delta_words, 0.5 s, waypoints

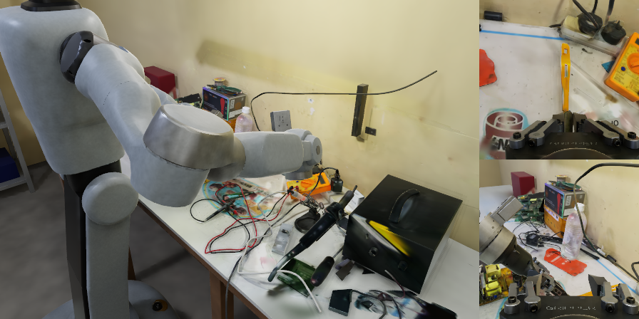R 52 470 917, -21 41 89, 97 0 24, 60. L 35 634 1038, 67 72 18, 52 -27 -81, 12. Camera 684, 0 49 87, 100 0 0

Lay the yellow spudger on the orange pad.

R left 1 tipaway 0 open 1 L up 18 away 4 tipaway 0 close 12
